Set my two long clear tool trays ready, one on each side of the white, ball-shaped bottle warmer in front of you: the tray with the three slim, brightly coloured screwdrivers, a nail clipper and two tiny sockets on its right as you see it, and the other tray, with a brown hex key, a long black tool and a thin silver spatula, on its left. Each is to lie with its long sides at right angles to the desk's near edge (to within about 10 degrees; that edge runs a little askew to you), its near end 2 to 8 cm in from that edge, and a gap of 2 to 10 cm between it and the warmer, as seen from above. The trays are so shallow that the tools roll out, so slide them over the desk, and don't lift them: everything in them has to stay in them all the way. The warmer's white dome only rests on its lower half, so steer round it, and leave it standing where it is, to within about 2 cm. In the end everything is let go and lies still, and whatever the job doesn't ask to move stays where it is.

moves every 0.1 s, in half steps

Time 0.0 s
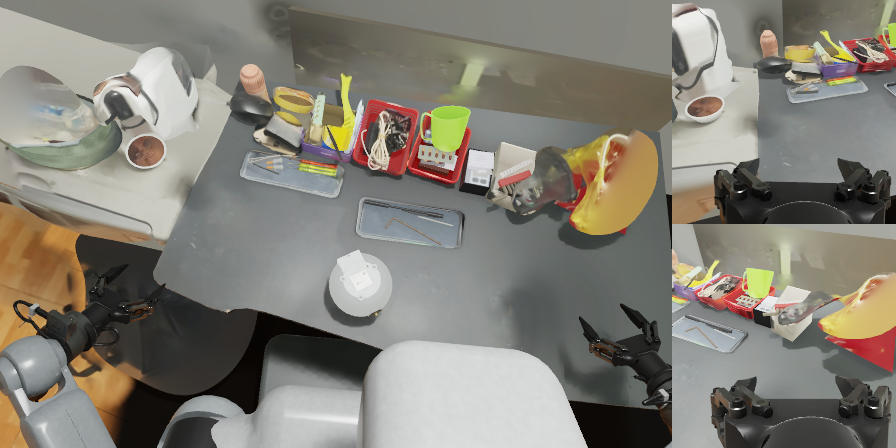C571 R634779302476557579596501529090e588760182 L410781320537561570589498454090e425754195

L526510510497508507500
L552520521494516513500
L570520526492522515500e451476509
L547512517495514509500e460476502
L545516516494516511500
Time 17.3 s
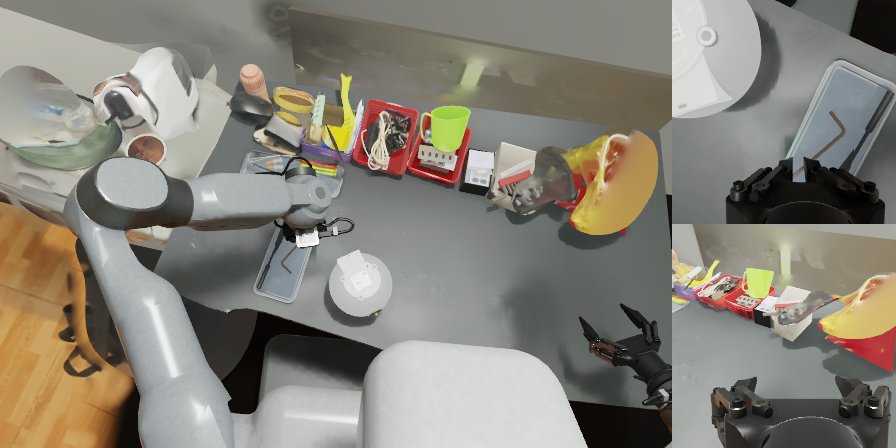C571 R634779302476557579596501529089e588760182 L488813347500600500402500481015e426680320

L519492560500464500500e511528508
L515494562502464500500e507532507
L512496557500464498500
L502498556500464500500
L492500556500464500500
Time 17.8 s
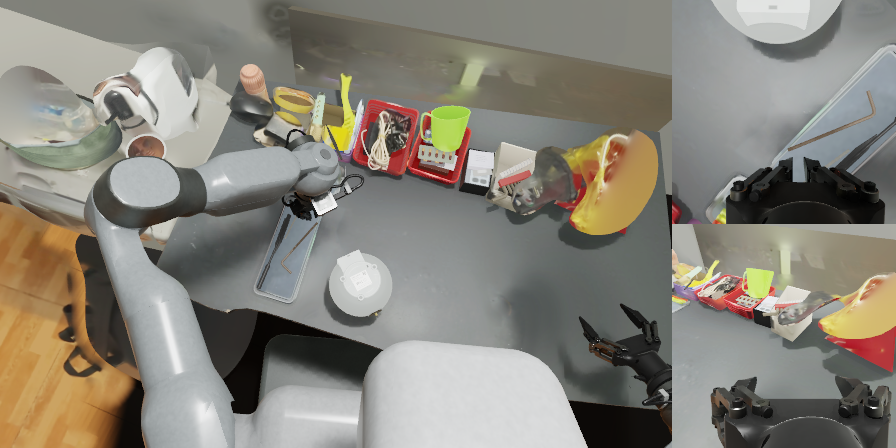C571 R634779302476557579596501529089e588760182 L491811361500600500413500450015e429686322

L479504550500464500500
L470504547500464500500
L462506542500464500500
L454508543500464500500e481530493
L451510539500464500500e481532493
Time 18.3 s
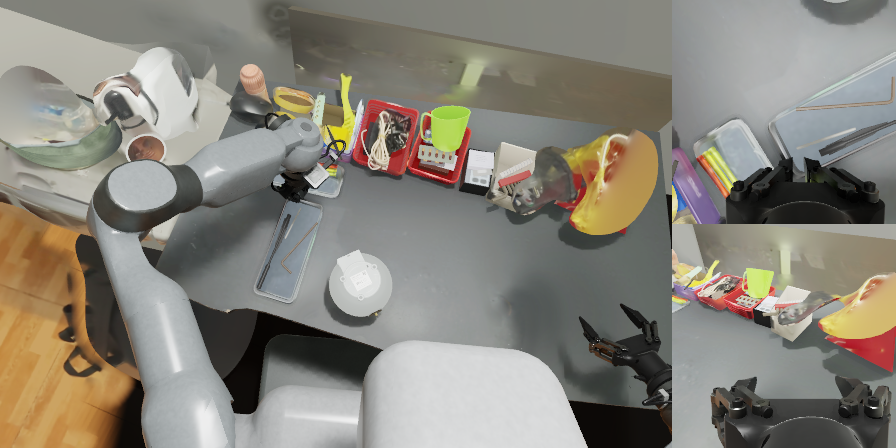C571 R634779302476557579596501529090e588760182 L482812373500600501434500425015e428691321

L453514537500462500500
L457516537498464500500
L462518534498466500500
L477512522500478500500
L486514516500482500500
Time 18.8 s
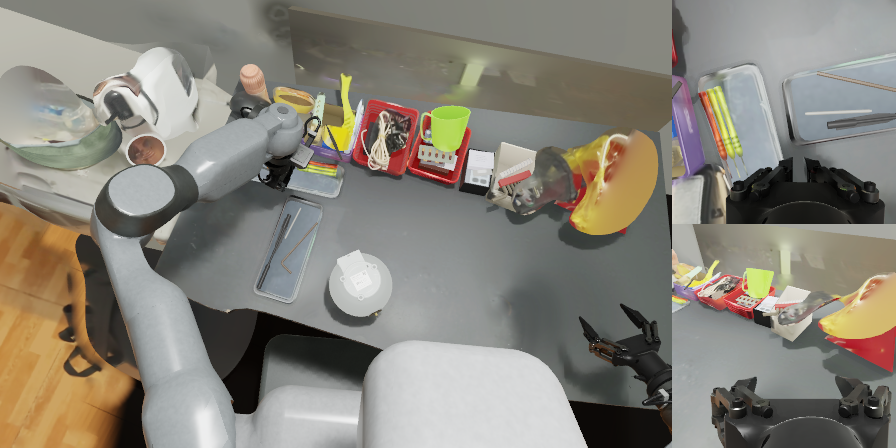C571 R634779302476557579596501529090e588760182 L474816380500600500457500410015e427696321

L488516518500478500500
L486518518500478500500
L494512513500488500500e502522500
L497512508500490500500
L501514504500490498500
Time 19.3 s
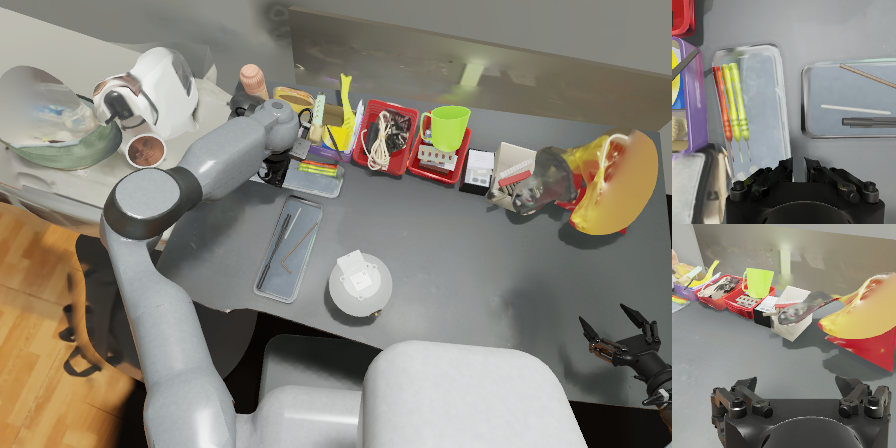C571 R634779302476557579596501529090e588760182 L471819384499600500470500405015e429700321

L498514502500492498500
L500512502500492500500
L500512502498492500500
L502512502498494500500
L498512502500494500500
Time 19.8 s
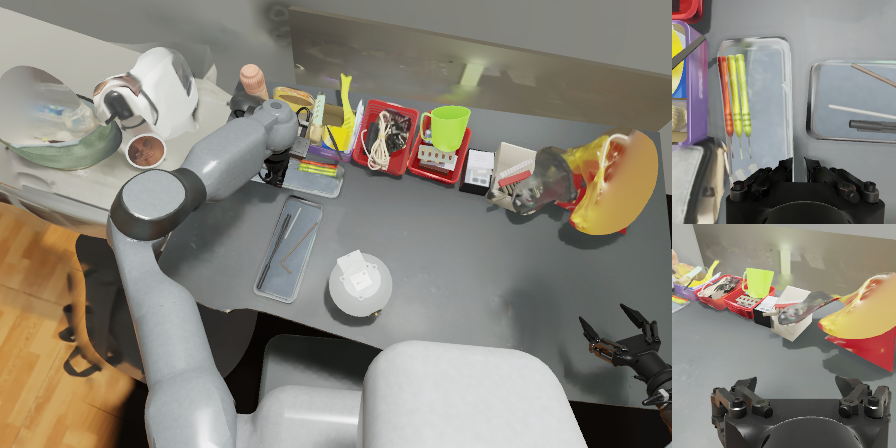C571 R634779302476557579596501529090e588760182 L471822385499600500476500403015e430703321

L500508500
L502504500
hold
hold
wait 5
L496504503502498500500
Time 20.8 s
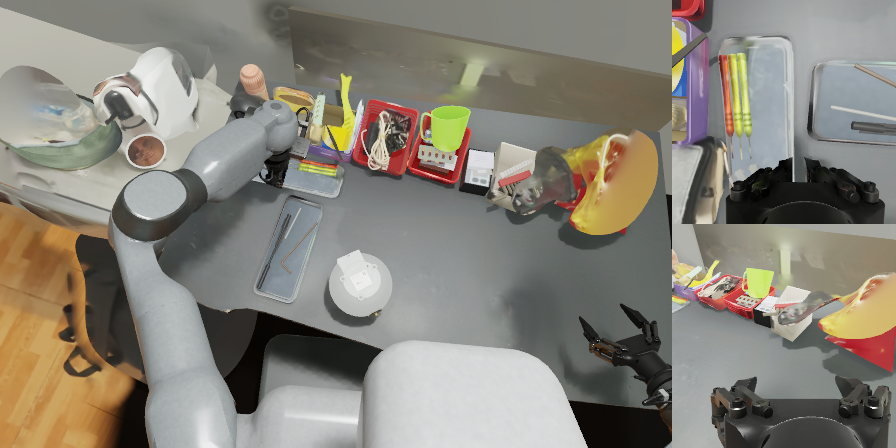C571 R634779302476557579596501529090e588760182 L471822385500600500478500403015e430703321

L495506507506498499500
L495510505
L498514498
L500510498
L500506500
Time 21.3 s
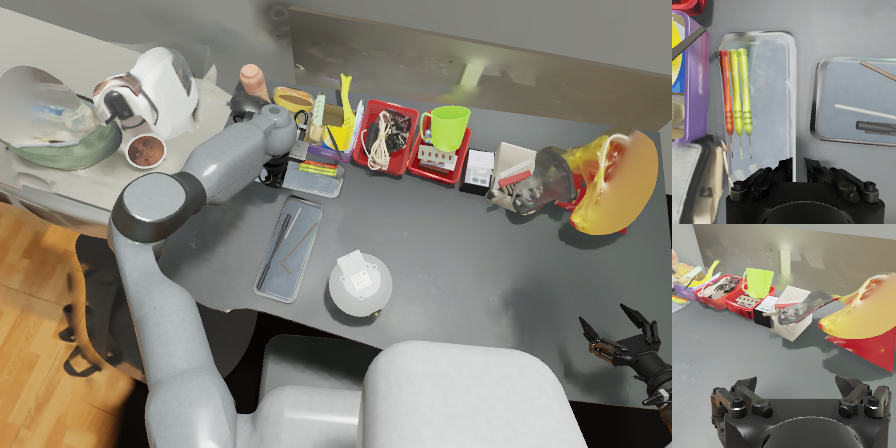C571 R634779302476557579596501529090e588760182 L471825386500600502478502402015e430705321

L500506502
L500510500
L498508500
L498506500
L498504502500502500494
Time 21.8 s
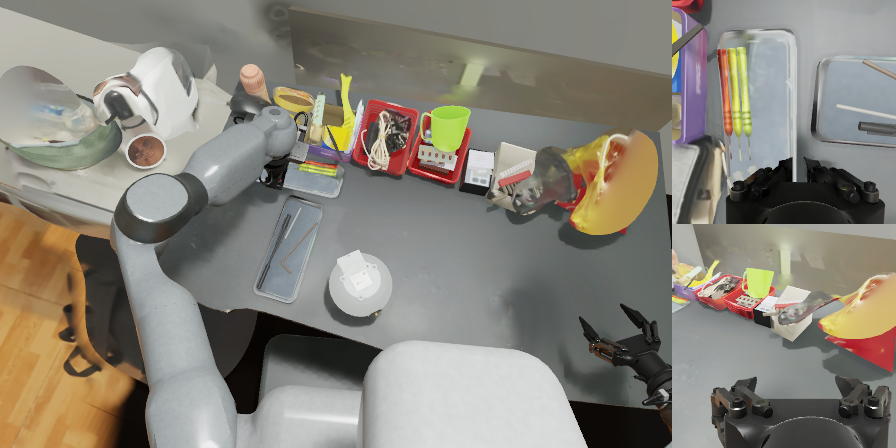C571 R634779302476557579596501529090e588760182 L471826386500600503478503402014e430706321

L500504500500502500494
L498504500500500500488
L498504500500500500492
hold
hold
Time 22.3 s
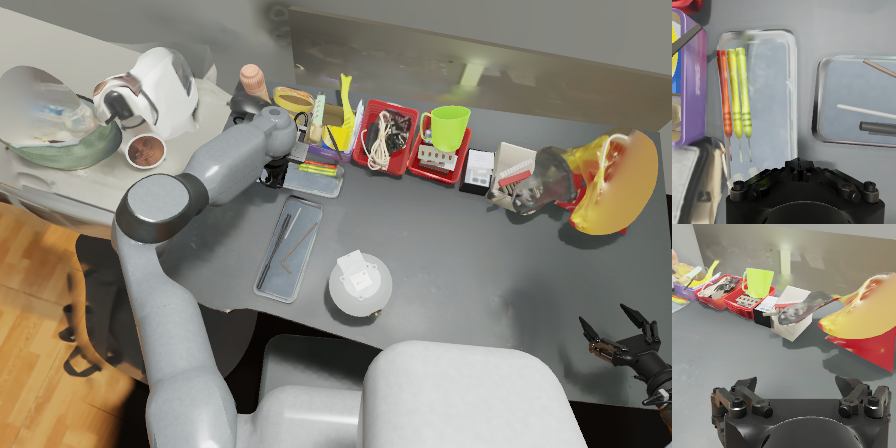C571 R634779302476557579596501529090e588760182 L471827386500600503478503403003e431706321

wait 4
L498498498496500501499
L498494498492500501499
L505494495494498503499
L515498494
L531498487498498500499
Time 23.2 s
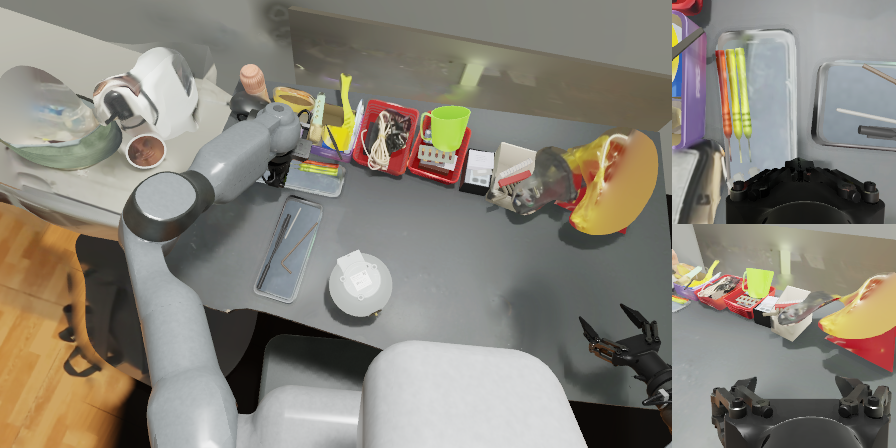C571 R634779302476557579596501529090e588760182 L472826385499600499479499402003e434706322

L544498482
L558498480
L566498478498500498499
L568496482
L564496485
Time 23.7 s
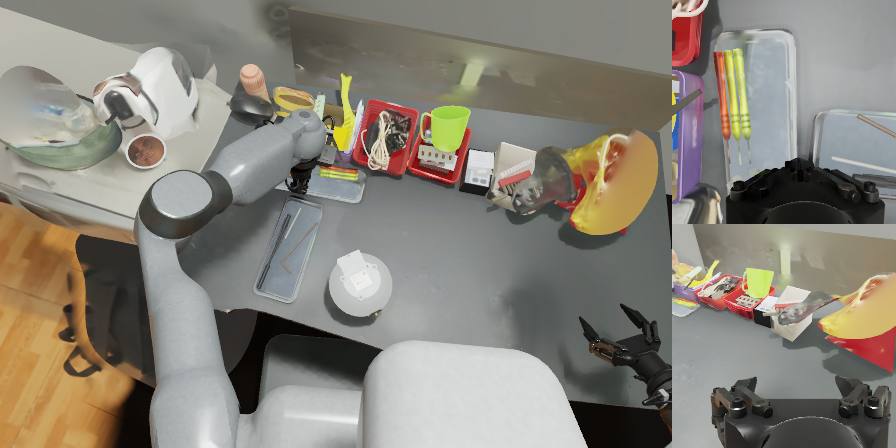C571 R634779302476557579596501529090e588760182 L486827381499600498480498402003e439707323

L562496485500504500498e527514504
L560496485500508500498e527514504
L562496483498510498498
L559496485498510500498
L557496486500514500498
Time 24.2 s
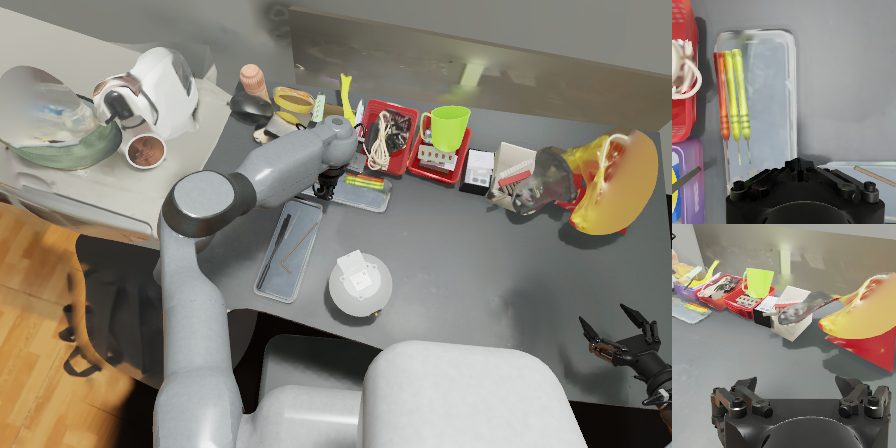C571 R634779302476557579596501529090e588760182 L501826377499600498472497404003e447710325

L554496484500518500498
L551498476498520500499
L551496472498522500498e520508501
L544496469500524500498e512508500
L545498463500526498499
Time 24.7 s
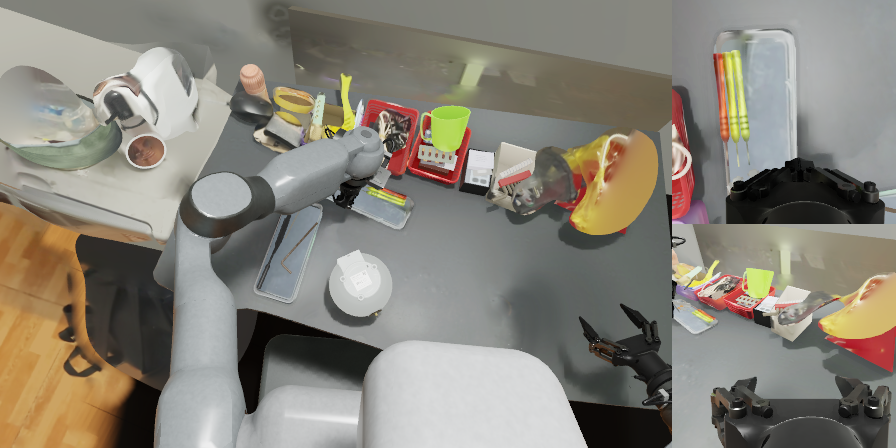C571 R634779302476557579596501529090e588760182 L513827371498600498455497411003e453711325

L543496463498530500499
L537496464498534500499
L532494469500536500498e508502501
L528494472500536500498e506506499
L532496471498534500498
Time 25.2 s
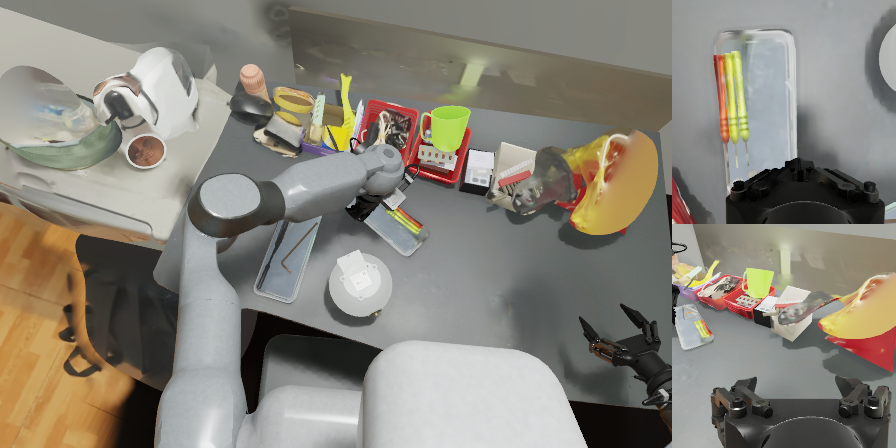C571 R634779302476557579596501529090e588760182 L521826363497600498430496429003e456711325

L530496473498534500499
L525496478500536500498
L522496483500536502498
L526496482500536502498e510512497
L526494482500536500498e506516497
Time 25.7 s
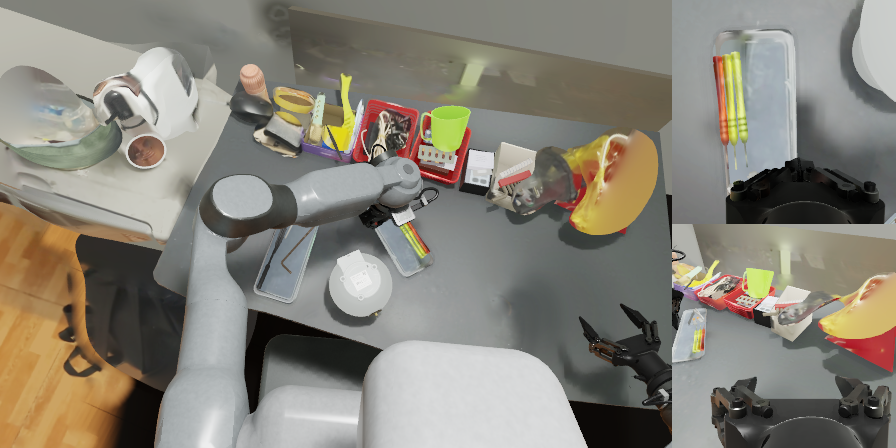C571 R634779302476557579596501529090e588760182 L528826358495600498411495456003e461711325

L529498476498536498498
L529496478500536500498
L533494477500536502498
L531496477500536502498e514512496
L531494477502536500498e509518495
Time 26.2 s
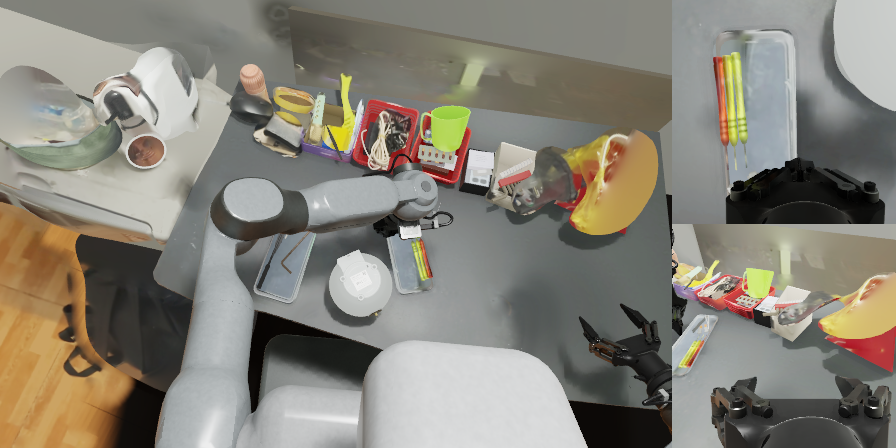C571 R634779302476557579596501529090e588760182 L535826353494600500401494487003e465713325

L534498467500532498498
L537496464500532500498
L537496462500532502498
L537496460500530502498e517518493
L533496463500528500498e511524492
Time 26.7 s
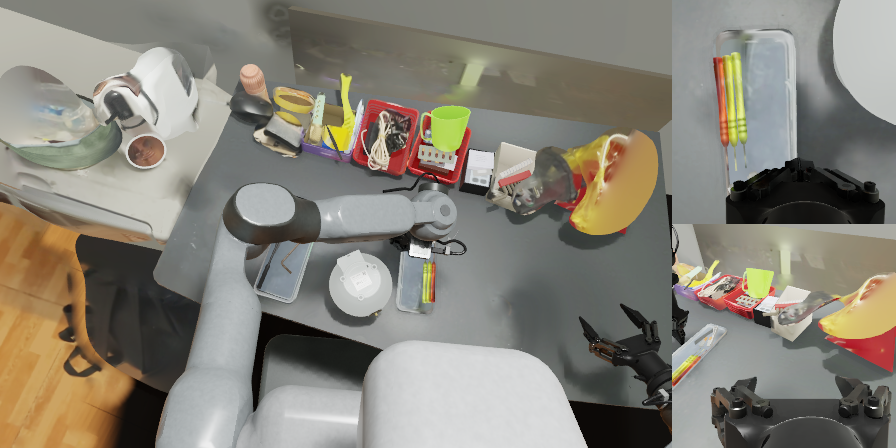C571 R634779302476557579596501529090e588760182 L544826344494600502401494515003e469715324

L526498468498516498498
L521496475500512500498
L519494477500512500498
L519496475500510500498e505516493
L511498480500508500498e501520494
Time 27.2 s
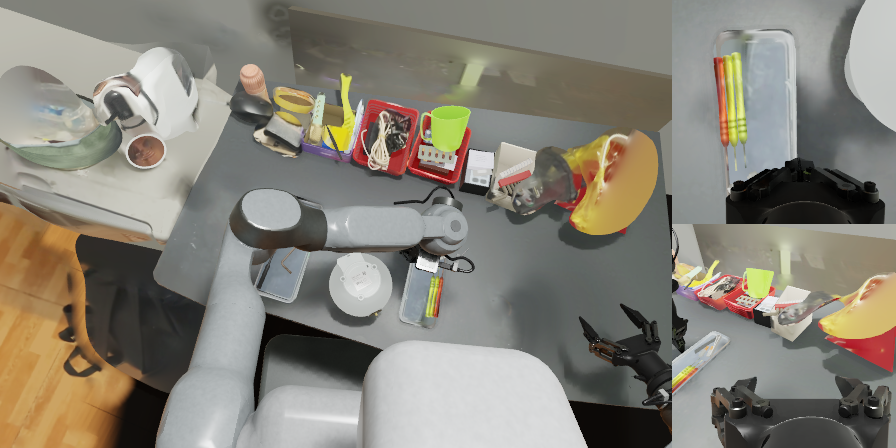C571 R634779302476557579596501529090e588760182 L549826337494600502403494525003e471718323

L510498484
L507496493500504500498
L507496493
L507496491502504500498
L505496491
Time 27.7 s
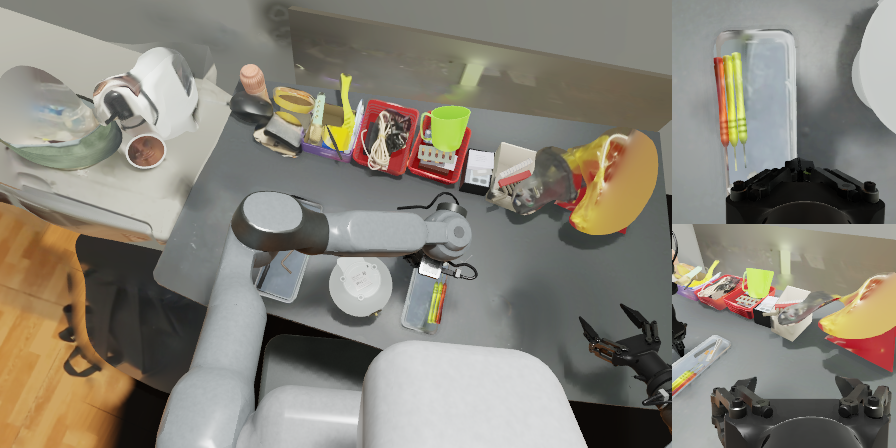C571 R634779302476557579596501529090e588760182 L551826335495600502404494528003e472720322

L505496491500504500498e501510496
L505498491500506502498e501512496
L507496491
L505496495
L504496499
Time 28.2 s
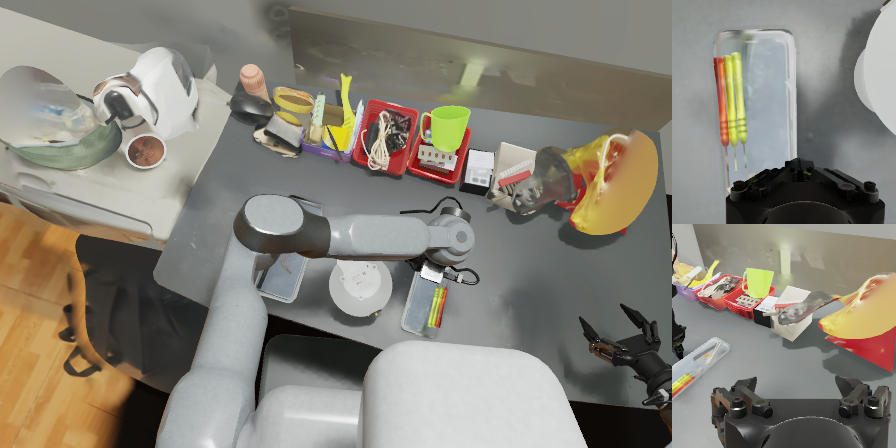C571 R634779302476557579596501529090e588760182 L551826333494600502405493531003e472721322

L502496500
L502496502
L500496502
L500496502
L500496502
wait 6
L500502500
L500504500
L500502500500500500514
L500500500500500500513
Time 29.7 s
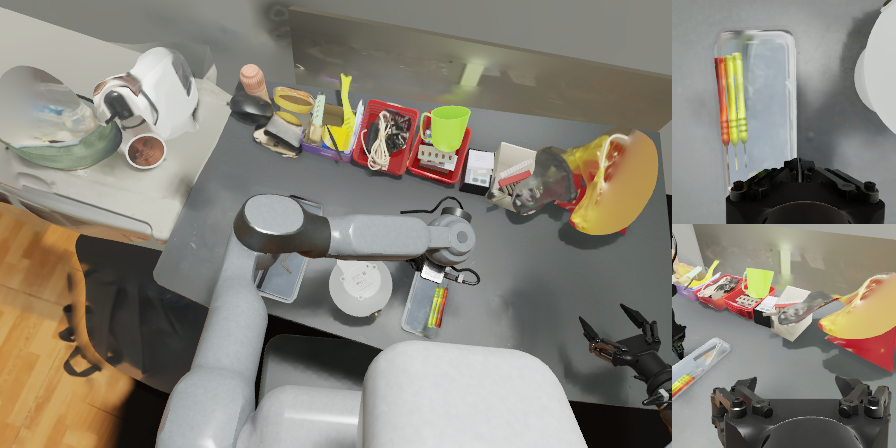C571 R634779302476557579596501529090e588760182 L552826333494600502405494531008e472721322

L500496500500500500510
L500494500
L500486500500500498500
L500478500499500496500
L498466502499500496500
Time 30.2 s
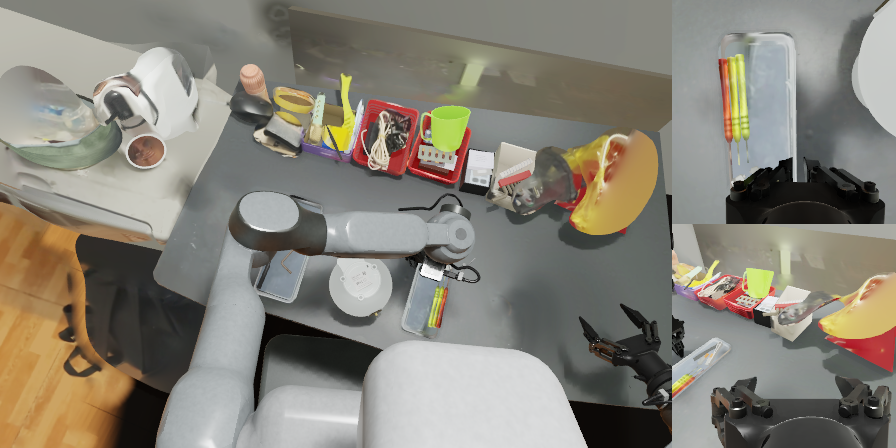C571 R634779302476557579596501529090e588760182 L552822333496600502405495531015e470719323

L498460500497498496500
L488438514499496496500
L477422526499494496500
L464418544499490494521
L455424553499490494521
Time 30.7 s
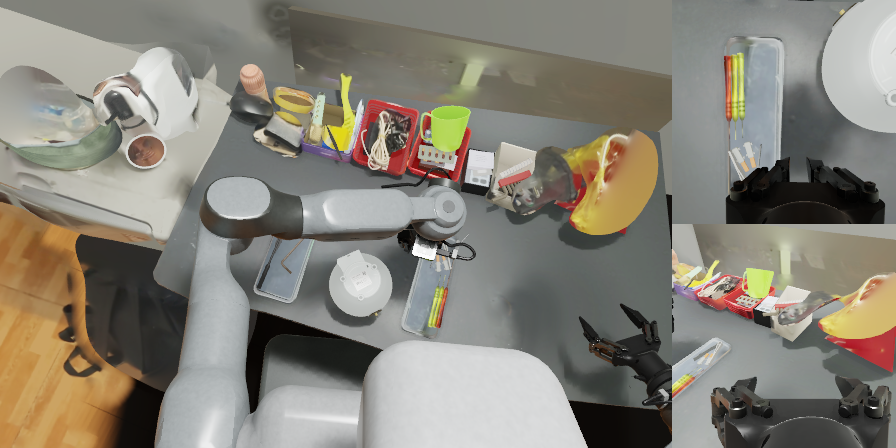C571 R634779302476557579596501529090e588760182 L546805339500600500403500525026e460711325

L444434563500488498534
L445442565502488500524e457440508
L451448556502488500534e467436507
L456452547502488502524
L477476524500494502514
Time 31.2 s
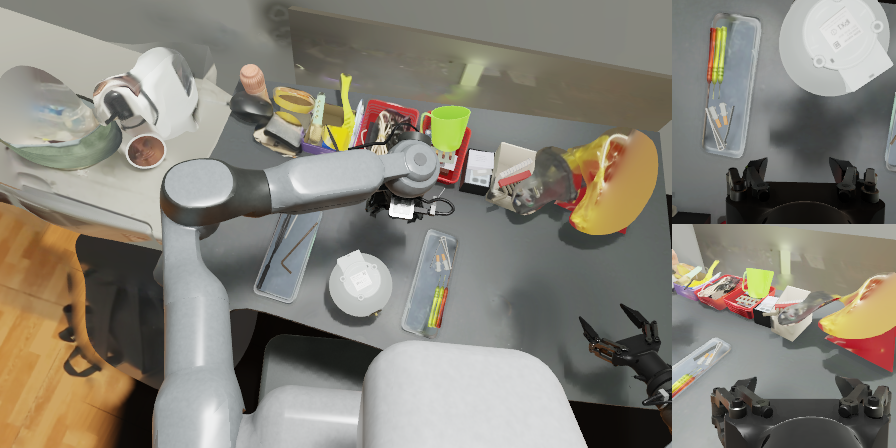C571 R634779302476557579596501529090e588760182 L534791353500600501401500514074e450699327

L493496507
hold
hold
hold
hold
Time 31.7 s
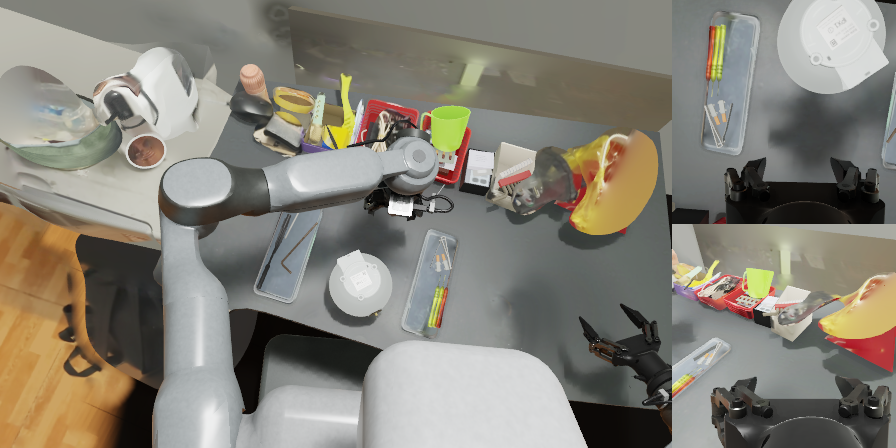C571 R634779302476557579596501529090e588760182 L534790353500600501401500514075e450698327

hold
hold
hold
hold
hold
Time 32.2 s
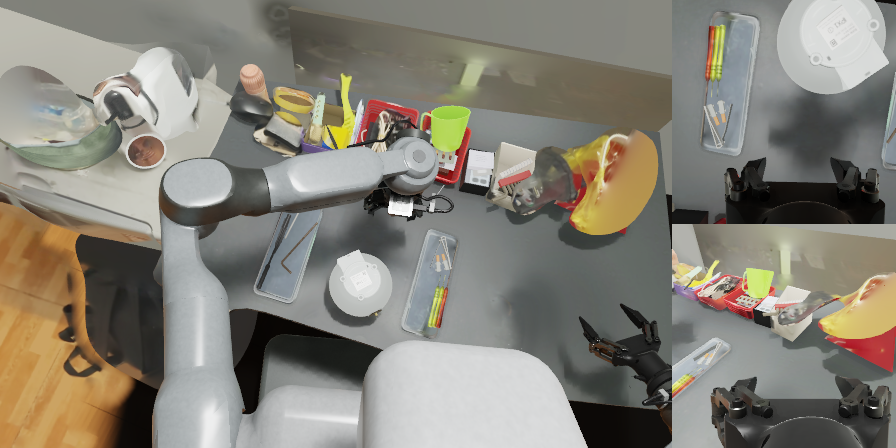C571 R634779302476557579596501529090e588760182 L534791353500600500401500514075e450698327

hold
hold
hold
hold
hold
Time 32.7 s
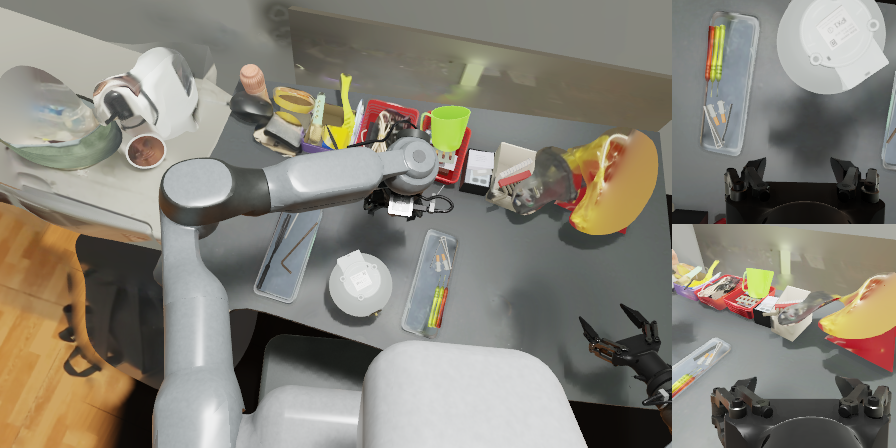C571 R634779302476557579596501529090e588760182 L534791353500600500401500514075e450698327

done
